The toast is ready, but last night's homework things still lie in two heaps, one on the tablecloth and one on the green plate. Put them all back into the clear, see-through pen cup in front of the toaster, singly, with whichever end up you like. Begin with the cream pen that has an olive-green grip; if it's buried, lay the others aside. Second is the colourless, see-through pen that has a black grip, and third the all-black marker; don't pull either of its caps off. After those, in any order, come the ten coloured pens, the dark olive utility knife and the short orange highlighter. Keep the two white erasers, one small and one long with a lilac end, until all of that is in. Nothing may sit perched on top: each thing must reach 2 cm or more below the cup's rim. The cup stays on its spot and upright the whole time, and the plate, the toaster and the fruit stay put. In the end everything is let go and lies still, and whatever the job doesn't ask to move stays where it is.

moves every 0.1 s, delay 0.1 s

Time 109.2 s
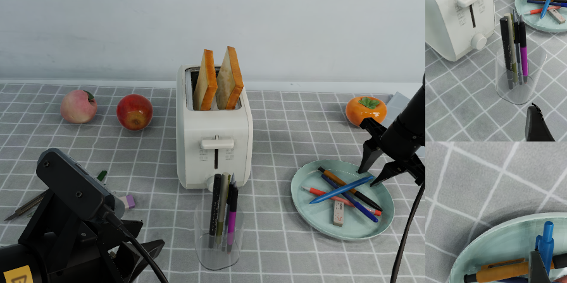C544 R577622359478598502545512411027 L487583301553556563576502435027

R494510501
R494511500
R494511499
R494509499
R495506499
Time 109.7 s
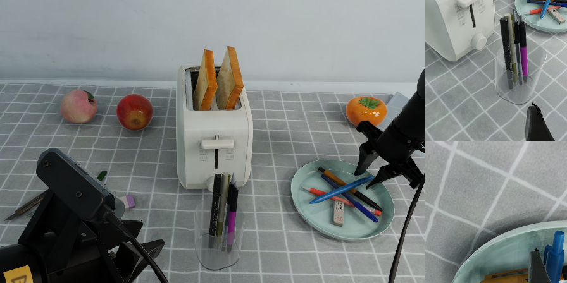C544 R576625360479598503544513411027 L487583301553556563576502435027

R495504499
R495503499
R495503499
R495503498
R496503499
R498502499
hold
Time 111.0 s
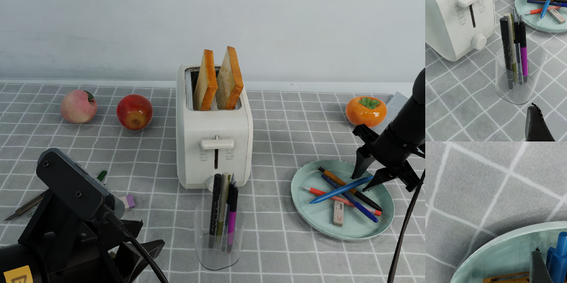C544 R575627359479598503545513412025 L487583301553556563576502435027

R500499502500500500494
R500498501500500500494
R500498501500500500494
R500499500500500500494
R500500500500500500494
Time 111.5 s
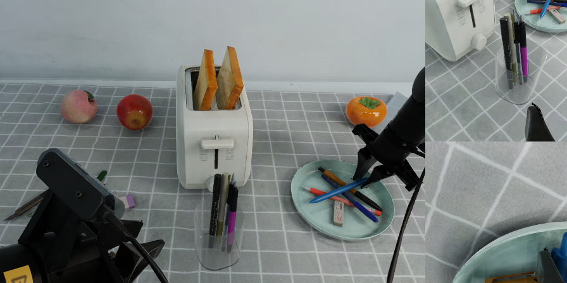C544 R575626360479598503545513412015 L487583301553556563576502435027

R500500500500500500495
R500500500500500500495
R500500500500500500495
R500500500500500500495
R500487500500500500507
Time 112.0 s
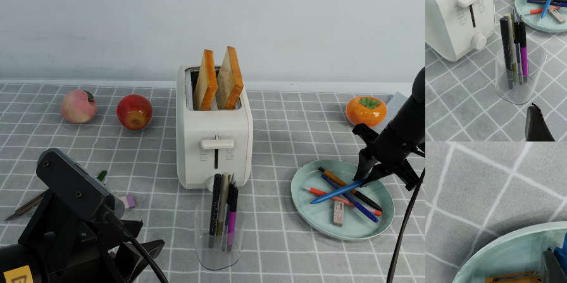C544 R575626360479598503545513412011 L487583301553556563576502435027

R500474500
R495460498505496499500
R490449496509493499500
R483451493514488498500
R477460489515484497500
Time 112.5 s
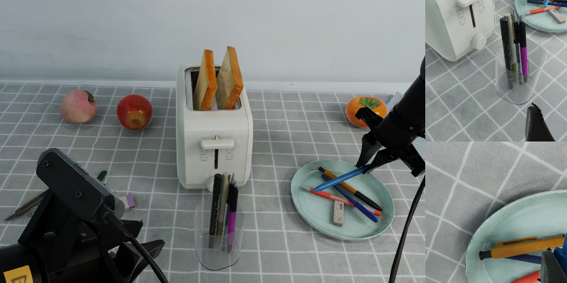C544 R573615359478597507548517414011 L487583301553556563576502435027

R475469488516482497500
R474471490518481497500
R475471491518481496500
R474470492519482496500
R474470492519482497500
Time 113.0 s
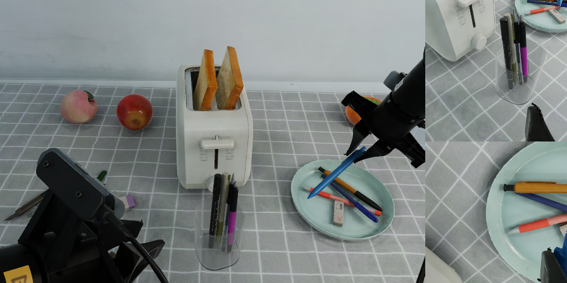C544 R562602354478595521568531433011 L487583301553556563576502435027

R474471492519482497500
R474471491519482497500
R473471491520482497500
R473472491520483497500
R473472492520483497500
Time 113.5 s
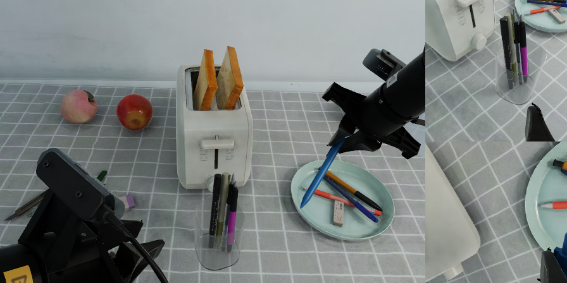C544 R551592349474589537583540461011 L487583301553556563576502435027

R472472492520483497500
R472472492520483498500
R472473492521484498500
R472473492521484498500
R471473492522485498500
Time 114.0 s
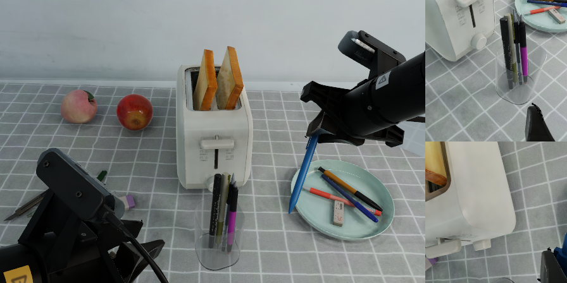C544 R539582345466580550590543493011 L487583301553556563576502435027

R471473492522485498500
R471474492522485498500
R471475492522486498500
R471476492523487498500
R471476492524488498500
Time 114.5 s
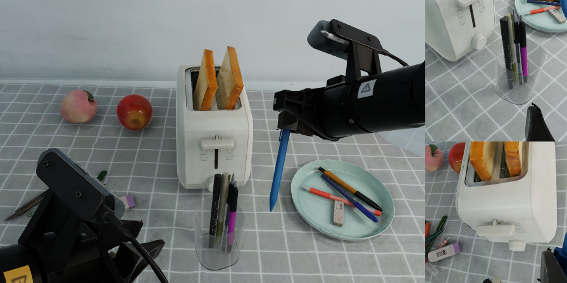C544 R526574341456566561589538523011 L487583301553556563576502435027

R471476493525489497500
R471476493526490497500
R470476492526490498500
R470477491524489500500
R478481493518492501500
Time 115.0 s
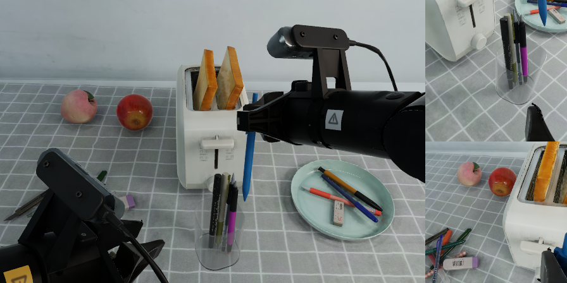C544 R514568338448548570585523547011 L487583301553556563576502435027

R480483493516493501500
R482485494514494501500
R482487494514494501500
R485489495512496501500
R489493497510497501500
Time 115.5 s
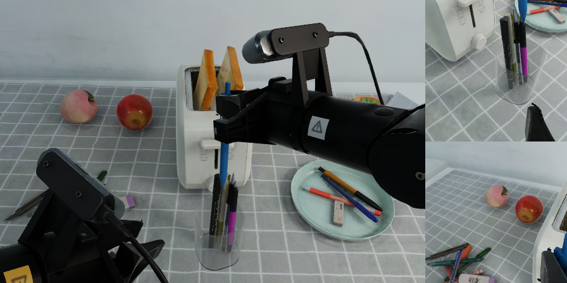C544 R505562335439534571578515561011 L487583301553556563576502435027

R492495498508498500500
R492496499507498501500
R492496499507498500500
R493496499507498500500
R493496498508497500500
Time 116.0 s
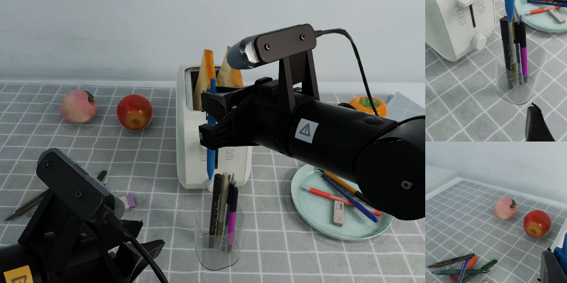C544 R501560334436528571576509565011 L487583301553556563576502435027

R496497499506498500500
R498498499504499500500
hold
hold
hold
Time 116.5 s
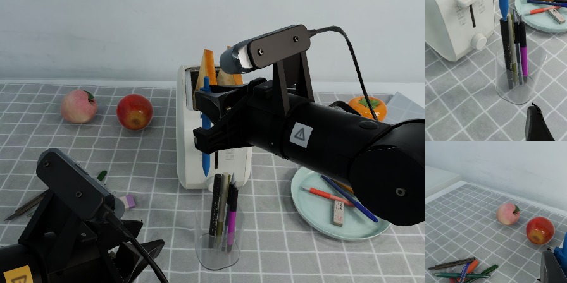C544 R500559333434525571574506567011 L487583301553556563576502435027

hold
hold
hold
hold
R499512500
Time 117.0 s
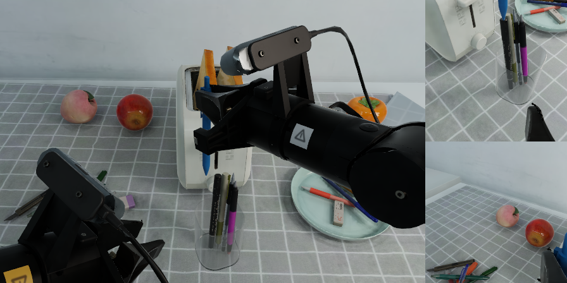C544 R500559333434524571574505567011 L487583301553556563576502435027

R498524499500499501500
R498535497
R499540496
R499540496
R499540496501498500500
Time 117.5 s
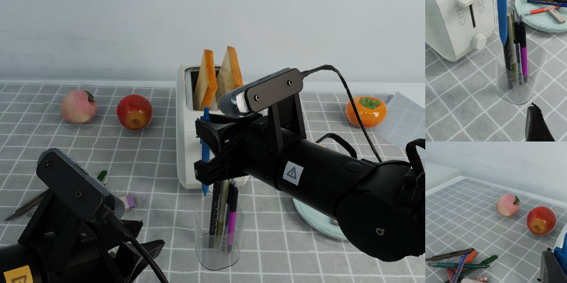C544 R500571332434524571574506567011 L487583301553556563576502435027

R498539496
R498538496
R498525497
R498522497
R498520497
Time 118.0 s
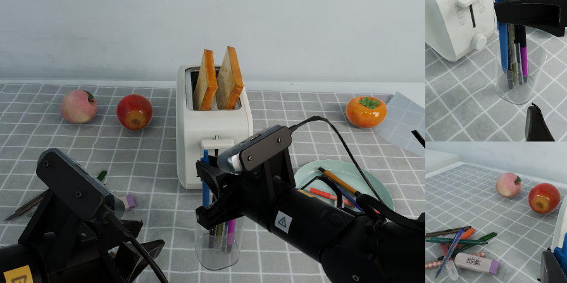C544 R500587331434524571574505568011 L487583301553556563576502435027

R499521497
R500518498
R499514498
R499511498
R499510498
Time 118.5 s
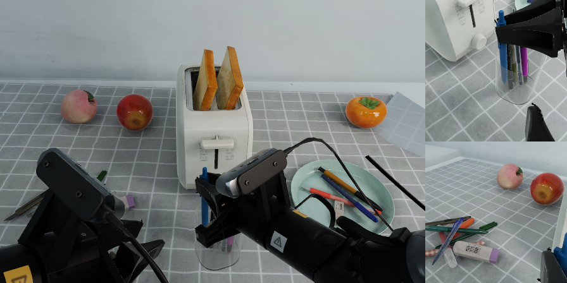C544 R500594330433524570573504568011 L487583301553556563576502435027

R500510499
R500510499
R500509499
R500508499499499501500
R500506499
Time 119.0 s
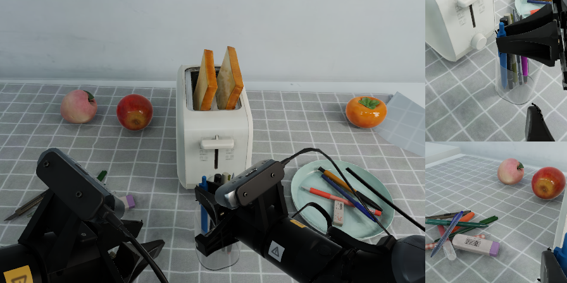C544 R500598330433523570573504568011 L487583301553556563576502435027

R500504499
R500504499
R500504499
R500504499
R500504498
R500504499
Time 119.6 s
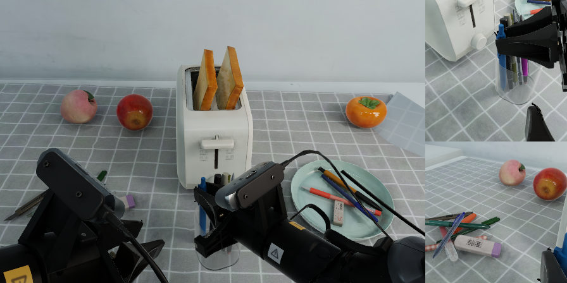C544 R499598330432522570573505569011 L487583301553556563576502435027

R501503499
R501503500
R501503500
R501503500
R501503500
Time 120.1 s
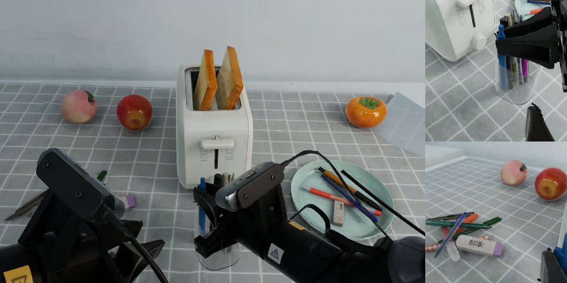C544 R499598329432522570572506569011 L487583301553556563576502435027

R501503500
R501503500
R501502499
R501502499
R501502500
R501502500
R501502500
R501502499
R501502500
R501502500
R501502499499500499516
R501502500499500499515
R499499500500500500509
R497490503503500503500
R497488503504500504500
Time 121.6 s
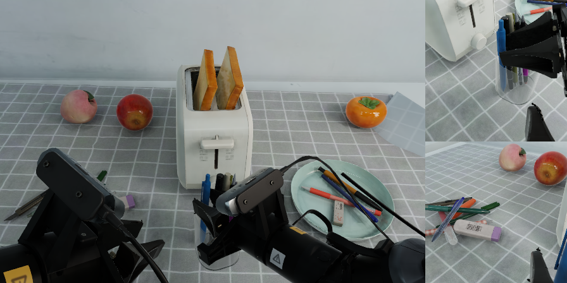C544 R500602328433528569573506569025 L487583301553556563576502435027

R497488503504500504500
R497490502503500503500
R498494502
R498496501
R498496501
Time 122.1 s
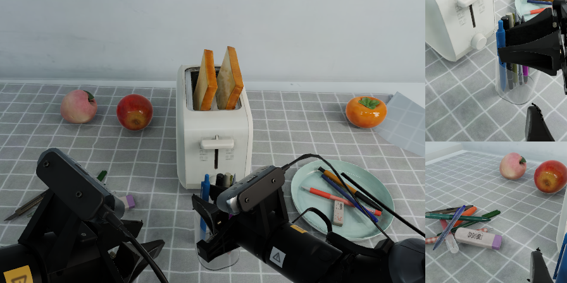C544 R500600329432524569572506569025 L487583301553556563576502435027

R499498501
hold
hold
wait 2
R504491496498500498500 L496502506496496500500
R509482492497500497500 L491505512492492500500
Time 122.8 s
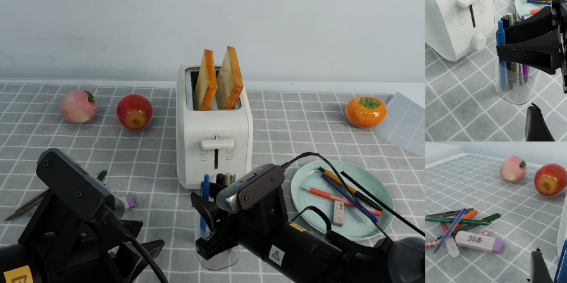C544 R500599329432524569572506569025 L487583301553556563576502435027

R516474487495500495500 L486508518488489501500
R522471483494501494500 L484512521486487502500
R521481484494501493500 L487511516488490502500
R529490483493502492500 L487511516488489501500
R537496482493503491500 L486511517487488500500
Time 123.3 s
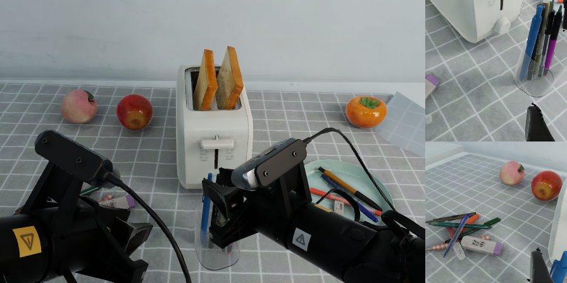C544 R504587325433529568573506568025 L482586307544565562584495446027

R538498482493504491500 L487510516488488500500
R540500481493504491500 L487510516488488500500
R542501480493505491500 L486511517487487500500
R541502481493505491500 L486510517488488500500
R542502480493505491500 L485511517487488500500
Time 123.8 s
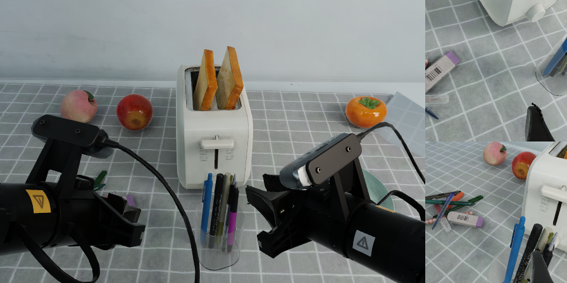C544 R519584319440540569577503564025 L476589313534574558592488462027

R543502480492506491500 L484511518487487500500
R539503481492506492500 L486511516488488500500
R535504481492505492500 L485512518486486499500
R532505482493505493500 L482513520485485499500
R523506486495504494500 L479514523483483499500
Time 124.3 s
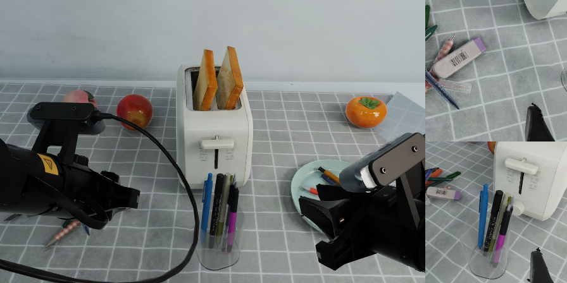C544 R534581313449551570581500559025 L471592321525583551596483480027

R514507491497503496500 L479514523482482499500
R507507495498502497500 L479515523482481499500
R504506496 L479515522482481499500
R503505495 L478515522482482499500
R503505495 L478515522482482499500
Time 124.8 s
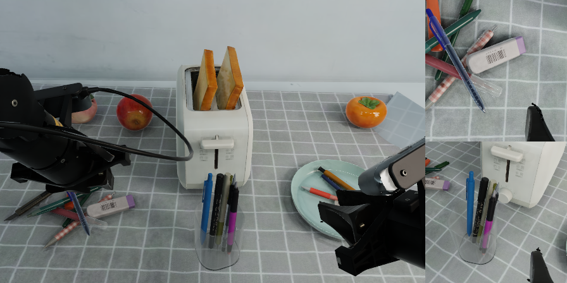C544 R538582311453554570583499556025 L463597331516592536598480508027

R502504496 L477515522483482500500
R501503497 L478515521483482500500
L484511513488488500500
L485510511489489500500
L486509510489490500500
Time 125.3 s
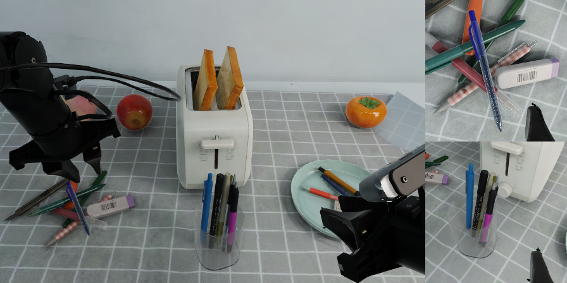C544 R539583310454555570583499556025 L456601340511597521593483533027

L486509511489490500500
L487508508491491500500
L489507506492493500500
L491506505493494500500
L491506504493494500500
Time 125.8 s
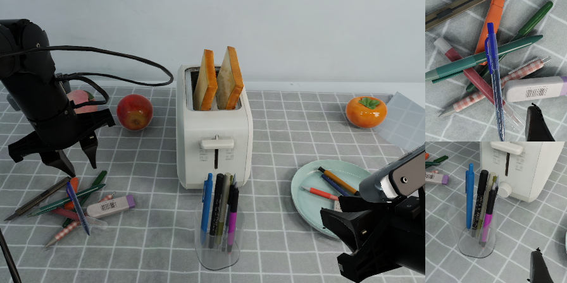C544 R539583310454555570583498556025 L452603345510599513589486544027

L492506503493495500500
L492506503494495501500
L492505502495495501500
L494504500496496500500
L495503499497498500500
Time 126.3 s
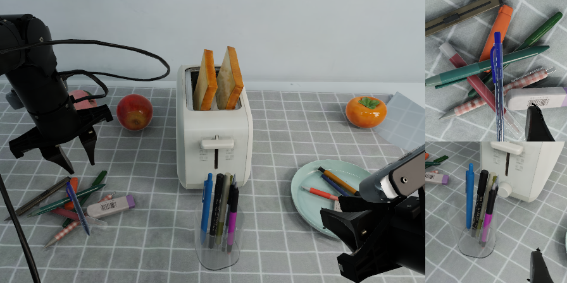C544 R539583310454555570583498556025 L450605348509599508586488550027

L496503498497499500500
L496502498
L496503498
L496503498
L497502498
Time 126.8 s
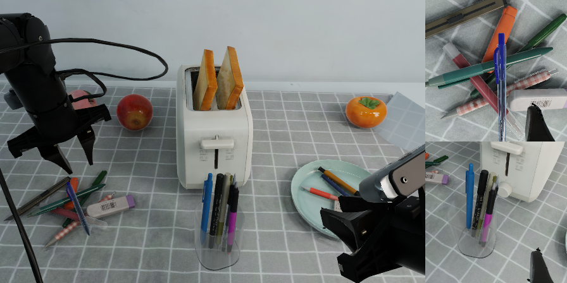C544 R539583310454555570583498556025 L449605348509599507585489551027

L499501499
hold
hold
hold
hold
